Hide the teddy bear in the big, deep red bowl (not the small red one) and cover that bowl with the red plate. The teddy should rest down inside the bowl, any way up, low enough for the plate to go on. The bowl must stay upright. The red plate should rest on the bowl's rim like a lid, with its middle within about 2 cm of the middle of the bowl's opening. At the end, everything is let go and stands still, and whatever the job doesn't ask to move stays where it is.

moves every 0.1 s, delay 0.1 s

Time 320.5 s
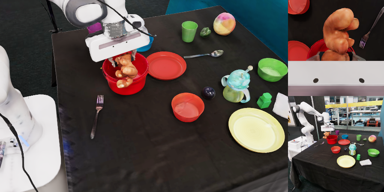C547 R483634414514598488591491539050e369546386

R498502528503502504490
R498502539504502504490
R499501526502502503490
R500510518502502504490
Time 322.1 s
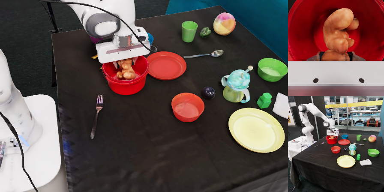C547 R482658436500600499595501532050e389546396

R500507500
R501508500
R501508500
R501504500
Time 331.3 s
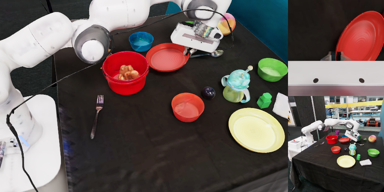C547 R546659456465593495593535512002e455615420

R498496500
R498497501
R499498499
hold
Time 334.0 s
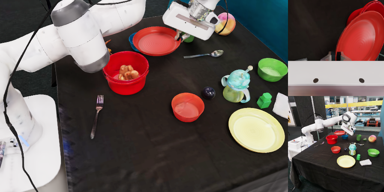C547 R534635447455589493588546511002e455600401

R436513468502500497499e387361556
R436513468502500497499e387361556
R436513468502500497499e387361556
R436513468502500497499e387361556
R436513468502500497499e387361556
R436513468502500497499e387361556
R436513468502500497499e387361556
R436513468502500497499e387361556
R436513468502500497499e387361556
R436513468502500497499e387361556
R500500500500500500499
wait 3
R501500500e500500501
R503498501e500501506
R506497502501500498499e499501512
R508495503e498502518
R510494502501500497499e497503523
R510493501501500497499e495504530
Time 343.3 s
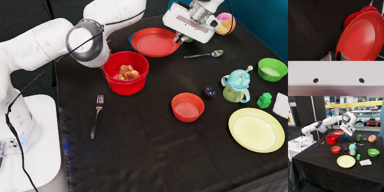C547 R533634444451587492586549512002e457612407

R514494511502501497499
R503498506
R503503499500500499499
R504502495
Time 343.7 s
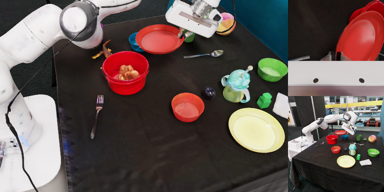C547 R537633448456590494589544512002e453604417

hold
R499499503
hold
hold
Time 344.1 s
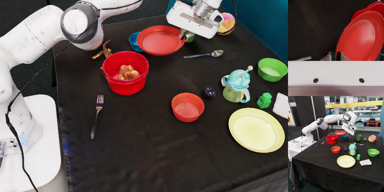C547 R537633448457590494589544512002e453604416

hold
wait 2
R499504496500500502499
R499509493500500504499
R498512491499500505499
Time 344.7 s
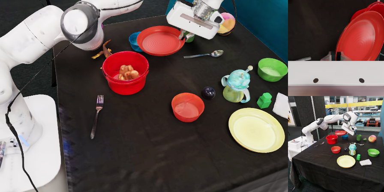C547 R537635446454589494588546512002e454605416

R498510492499500505499
R497506495499499504499
R497504496500499503499
R497504495500500503499
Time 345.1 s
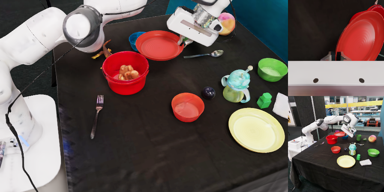C547 R536638444450586494586550512002e454606415

R497505495
R498503496499500502499
R496503497
R495502497e481473527
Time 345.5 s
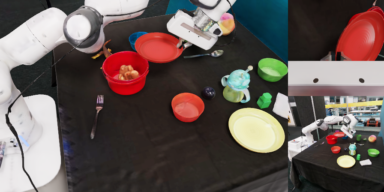C547 R535640442447585493584553511002e453605417

R496502498e483475524
R497500500
hold
R501501498
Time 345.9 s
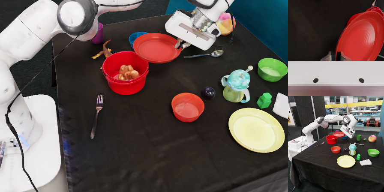C547 R534640442448585493584553511002e450600422

hold
hold
hold
hold
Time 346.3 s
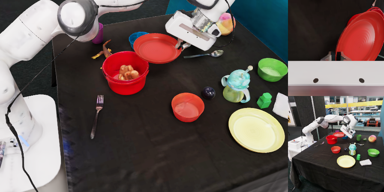C547 R534640442447585493584553511002e448597424

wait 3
R491500496
R481500493501500499499
R469499491
R463500491500500498499
R470502489
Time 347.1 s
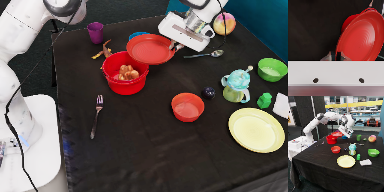C547 R524640439448585493584552511002e437586431

R471503488
R470502488501500498499
R469501489
R474506492
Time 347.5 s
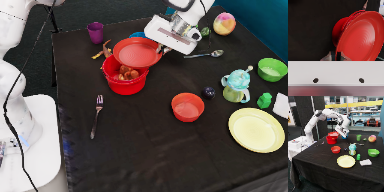C547 R512640435450586494586551512002e424575435

R481510493e481490506
R487512493500500498499e485495506
R488508495
R490505497
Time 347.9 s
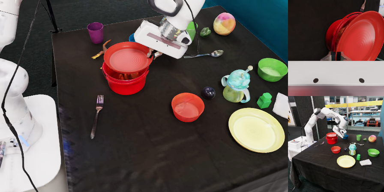C547 R506644432451587493586549511002e417570436

R494502497
R499504498
R499506500
R499509500
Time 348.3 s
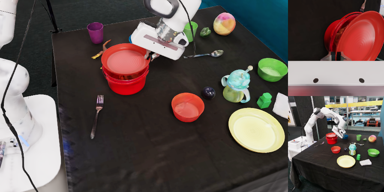C547 R504645432451587493586549511002e415569437

R499509499
R500508499
R500505499
R500503500
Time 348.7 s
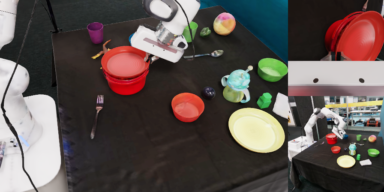C547 R504648432451587493586549511002e416570437

hold
hold
hold
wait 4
R500500500500499500521
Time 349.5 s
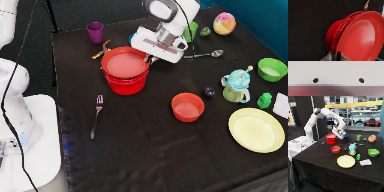C547 R504649432451587494586549512002e416570437

R500500500500500500521
R500500500500500500514
hold
hold
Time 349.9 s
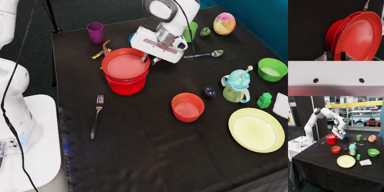C547 R504649432451587494586549512022e416570437

hold
hold
R504492500500500500527
R509484501500500500527
R515469502500500500540
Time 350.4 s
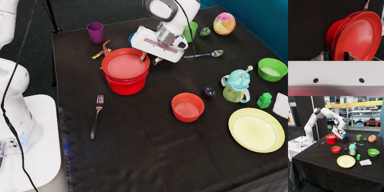C547 R505646432452587494587548512047e416570437

R517462501500500500533
R516459502499500501519
R514461501
R510471501
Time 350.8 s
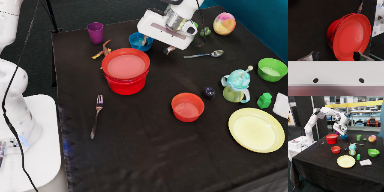C547 R512630433452587494587549512079e420570434

R507480501
R503492500
R502498500
hold
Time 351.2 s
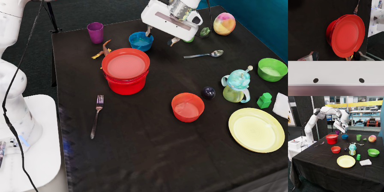C547 R514625433452587493586549512079e423571433

hold
hold
hold
hold
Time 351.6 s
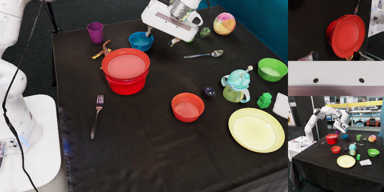C547 R514625433451587493586549512079e423571433

hold
hold
hold
hold
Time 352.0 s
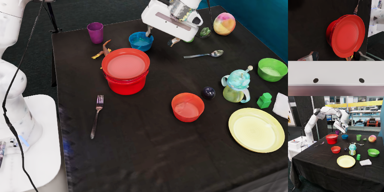C547 R514625433451587493586549512079e423572433

hold
hold
hold
hold
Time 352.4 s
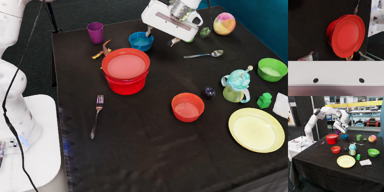C547 R514625433451587493586549512079e423572433

done
